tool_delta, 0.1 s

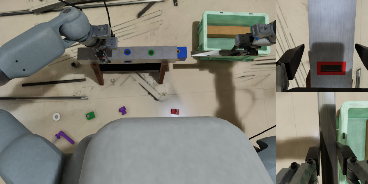R 429 937 332, -26 96 -1, -2 0 100, 25. L -124 926 322, 26 97 1, 2 1 -100, 79. Camera 1196, 0 99 16, 100 0 0

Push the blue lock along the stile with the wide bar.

R500500500500500500475 L499501504499500500459
